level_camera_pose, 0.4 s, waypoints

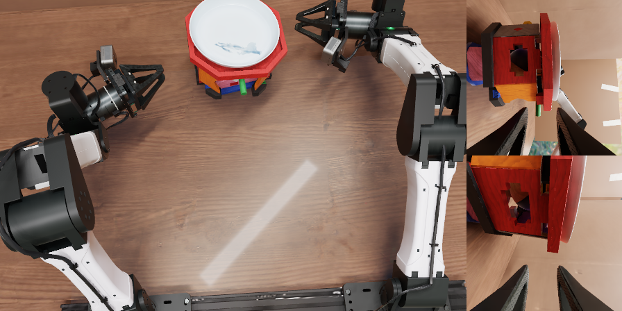R 134 715 554, -99 5 14, -5 -100 3, 29. L -160 685 409, 83 3 55, 5 -100 -2, 29. Camera 850, -2 94 33, 100 2 0
R534679388401505514495400503029 L460671352583503555505400498029

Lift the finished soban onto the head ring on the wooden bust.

R534673388401504513496400499030 L460673352584504553505400500030
